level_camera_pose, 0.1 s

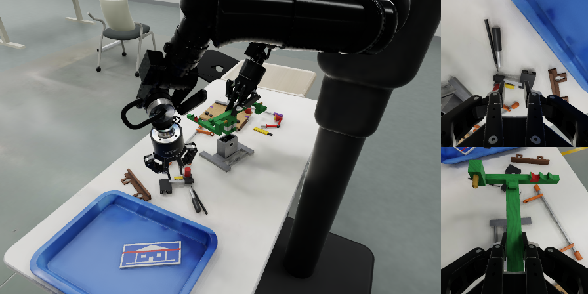R 40 506 872, -46 80 -38, -67 -3 74, 23. L -122 560 631, 1 97 26, -94 9 -33, 31. Camera 677, 0 60 80, 100 -1 0
R510626468454580462433497574023 L470640408501597526406509467031

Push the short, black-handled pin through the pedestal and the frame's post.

R509628466453580462431494572000 L469640408500597526406509467032
